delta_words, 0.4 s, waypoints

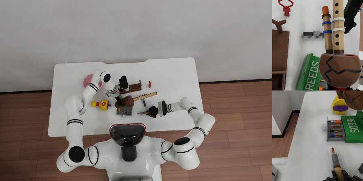R 91 1273 218, -72 70 -4, -6 0 100, 16. L -96 1155 266, 25 94 -24, 19 -29 -94, 30. Camera 1300, 0 95 30, 100 0 0

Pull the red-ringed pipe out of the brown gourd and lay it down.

R left 2 down 10 tipaway 0 close 16 L right 0 tipaway 0 close 30
